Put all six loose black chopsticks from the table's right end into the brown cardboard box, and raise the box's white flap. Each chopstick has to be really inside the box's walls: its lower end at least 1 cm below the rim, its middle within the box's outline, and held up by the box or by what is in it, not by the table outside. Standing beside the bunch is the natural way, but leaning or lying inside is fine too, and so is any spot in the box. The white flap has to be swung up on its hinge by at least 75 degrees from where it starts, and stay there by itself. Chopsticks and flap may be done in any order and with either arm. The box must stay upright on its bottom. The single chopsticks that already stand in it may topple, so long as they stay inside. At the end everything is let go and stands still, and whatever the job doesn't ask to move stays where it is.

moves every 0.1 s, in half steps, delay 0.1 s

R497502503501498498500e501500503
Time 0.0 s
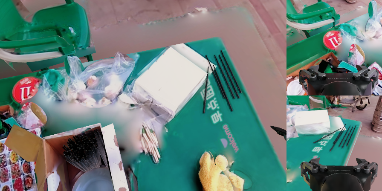C562 R621722345452560564580501559102e653684208 L359719345519581555596497472102e408656242

R487506508502494494500e501502511
R473510518506490487500e503504522
R459512528510484482500e504506533
R444514536514476477500e504506544
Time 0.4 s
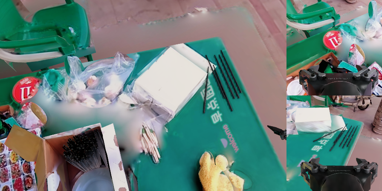C562 R617724349453562563576492564102e654685212 L359719345519581555596497472102e408656242

R434514541518472472500e507504555
R428516546520468466500e507502561
R419512547523462461500e506500570
R414506549527458458500e509494575
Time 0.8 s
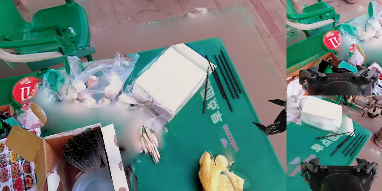C562 R603728357454564561554465577102e655685224 L359719345519581555596497472102e408656242

R411504544530454455500e508488577
R413500540533450452500e510482577
R415500535534448448500e510476577
R420500530535446446500e510470577
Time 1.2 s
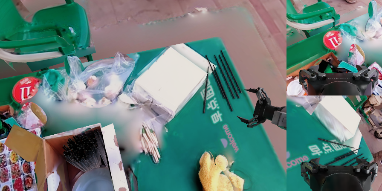C562 R587729366457566561509436576102e657682238 L359719345519581555596497472102e408656242

R429502523534444444500e509464573
R444504517534442442500e511458569
R456508511532442443500e511452561
R473514504528444442500e511448554
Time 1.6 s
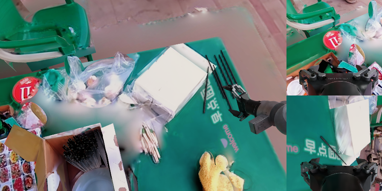C562 R575731370460569561452428550102e659674252 L359719345519581555596497472102e408656242

R492518499526448441500e511448548
R507520498523450442500e512446540
R519522494518452445500e512448534
R534522494516458446500e510450527
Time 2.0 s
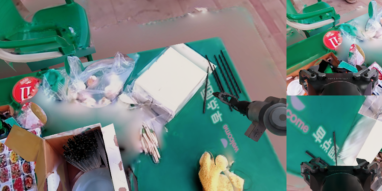C562 R576735369469574560413452514102e661664260 L359719345519581555596497472102e408656242

R542522495513464449500e510454520
R545520492509468454500e509458516
R548516495507472460500e509462509
R548514495505476466500e509468505
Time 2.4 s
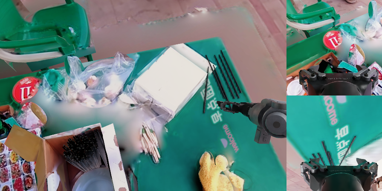C562 R585740368480578560402484488102e663656264 L359719345519581555596497472102e408656242

R542512495505482472500e507474504
R533508496503490480500e504482501
R516504497499494489500e501490503
R506498500e502496501
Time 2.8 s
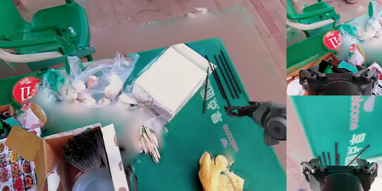C562 R592741367487579560402499479102e664652265 L359719345519581555596497472102e408656242

hold
hold
hold
hold
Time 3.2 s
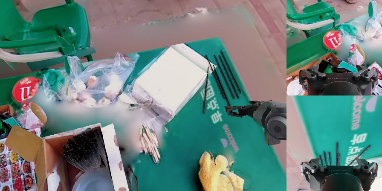C562 R592741368487579560402499479102e664652265 L359719345519581555596497472102e408656242

R499520502500500500460
R499536504500500500460
R499548502500500500460
R499548502500500500460
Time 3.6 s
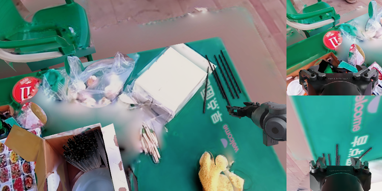C562 R592746368487579560402500479061e663654266 L359719345519581555596497472102e408656242

R499546502498500499464
R499542502498500499476
R501530504500500500490
R501524503
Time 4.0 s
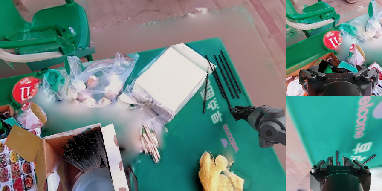C562 R592754369487579560402500478025e661657267 L359719345519581555596497472102e408656242

R502516501
R500512500
R498508499500500500476
R498504499500500500476
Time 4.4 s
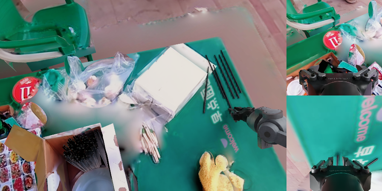C562 R592756369487579560402500478016e661658267 L359719345519581555596497472102e408656242

R499502497500500500485
R500502500
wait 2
R499488497
R497474497
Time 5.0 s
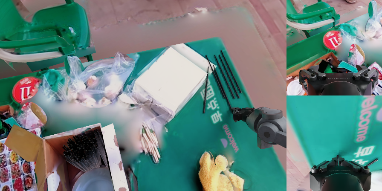C562 R592756369487579560402500478005e661657267 L359719345519581555596497472102e408656242

R489440496
R478414497
R465390492
R460382489
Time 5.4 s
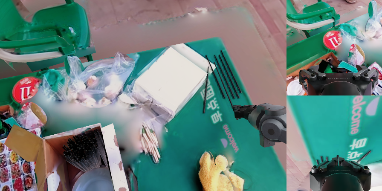C562 R589742367488580559402500479005e662654266 L359719345519581555596497472102e408656242

R472422495
R487468502
hold
hold
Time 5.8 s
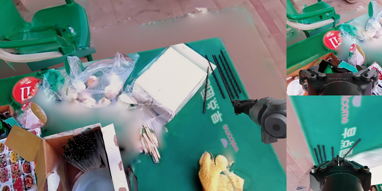C562 R585732366487579560402500478005e663651266 L359719345519581555596497472102e408656242

hold
R475482494492502510508
R449466487485502520500
R427444486484502528500
R420440480483502532500
R418438475480502534500
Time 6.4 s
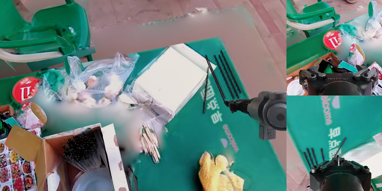C562 R572725361472583549404478482005e662651268 L359719345519581555596497472102e408656242

R421438472479502531500
R422436470479502531500
R420438467479504531500
R425438465479504531500
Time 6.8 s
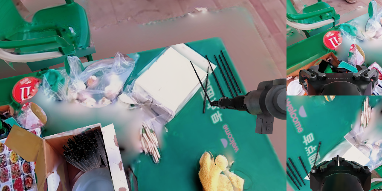C562 R556713353454581535412454490005e661650271 L359719345519581555596497472102e408656242

R425436460479504531500e496488513
R429434460478504528500e496486513
R432434456476504528500
R433434454474506527500
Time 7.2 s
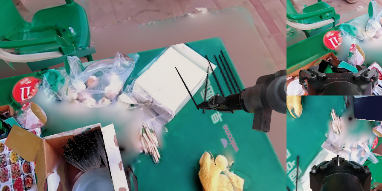C562 R541700343437575522424435503005e660649273 L359719345519581555596497472102e408656242

R433432454474506527500
R433428454472506527500
R435426455473506525500
R433422454473506523500
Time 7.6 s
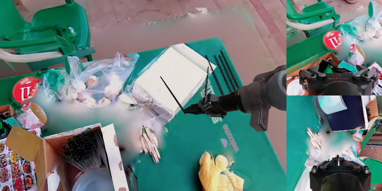C562 R527686333425565511438424522005e658650276 L359719345519581555596497472102e408656242

R434420451471506524500
R434418451470506522500
R435418453468508519500
R434412451468508519500
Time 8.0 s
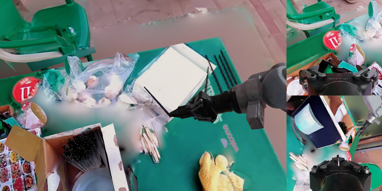C562 R514670323416553501452424544005e654651281 L359719345519581555596497472102e408656242

R434410451469508517500
R436406451468508515500
R436402451468508515500
R438402452468508513500
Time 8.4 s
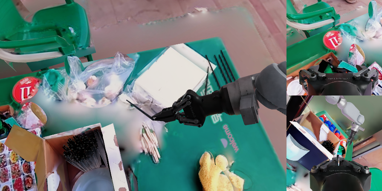C562 R501652313410544495464433565005e646652289 L359719345519581555596497472102e408656242

R439404450467508510500
R435406447466510506500
R432410446467510504500
R434430451475508500500
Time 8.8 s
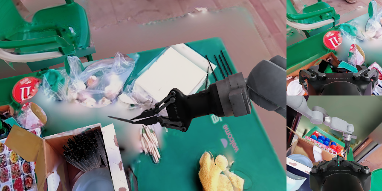C562 R488634303408538492473452583005e636648298 L359719345519581555596497472102e408656242

R441450461480506497500e464420539
R444460466480508497500e491376527
R465478486491508497500
R460492489492506493500
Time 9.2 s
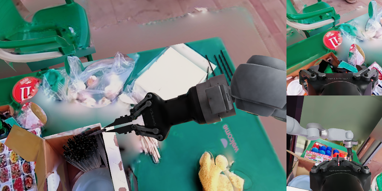C562 R478625296408538491476464590005e627634305 L359719345519581555596497472102e408656242

R440494484486508491500e462408519
R430492483486510491500e449398519
R453496491492506493500
R454510493494504494500
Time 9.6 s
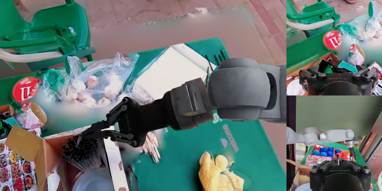C562 R466624292409541491479474594005e619620308 L359719345519581555596497472102e408656242

R441518495490506492500e442460515
R430524489489506490500e430450513
R450514498494506492500
R458528501494504492500
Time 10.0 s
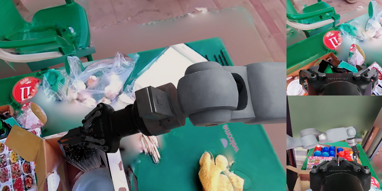C562 R455628290412546491481482597006e609613311 L359719345519581555596497472102e408656242

R455544502492506491500e455466502
R449558500491506489500e448458499
R466540506497504491500
R474544508496502492500
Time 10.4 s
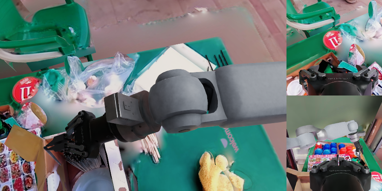C562 R447637290414551491483488598006e600607311 L359719345519581555596497472102e408656242

R473556510495504490500e467476497
R472572509494504487500e461468496
R482548511497504491500
R485550512496504492500
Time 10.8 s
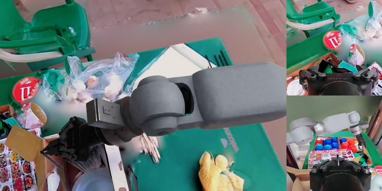C562 R442648291418556491484494599006e593604311 L359719345519581555596497472102e408656242

R485562514496504494500e474484496
R485578512496502492500e470480494
R494556513498502493500
R492552510497502495500
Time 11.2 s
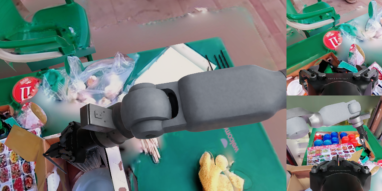C562 R439660293420559491486497599006e588603311 L359719345519581555596497472102e408656242

R490562511497502495500e474506502
R490578511496502492500e470510503
R493554508497502495500
R494554506497502497500
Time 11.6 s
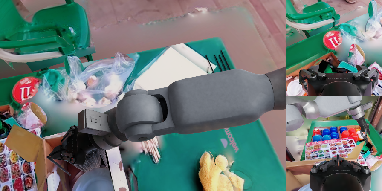C562 R438672294422562490487499599006e584605311 L359719345519581555596497472102e408656242

R491564508497502495500
R493578508498502493500
R494554506
R494546504499502496500
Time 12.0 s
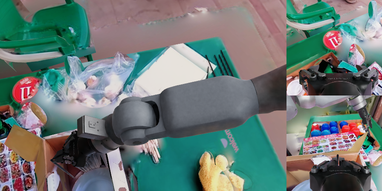C562 R436684295424564490488501599006e580610312 L359719345519581555596497472102e408656242

R492542504499504496500
R493540502
R495532503499502497500
R496526505
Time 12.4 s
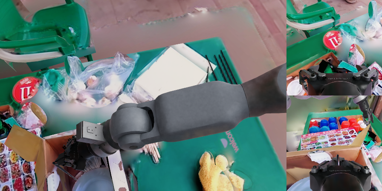C562 R435691295425566491489502599006e577613313 L359719345519581555596497472102e408656242

R497522503501502496500
R497518501
R496516501
R497518503
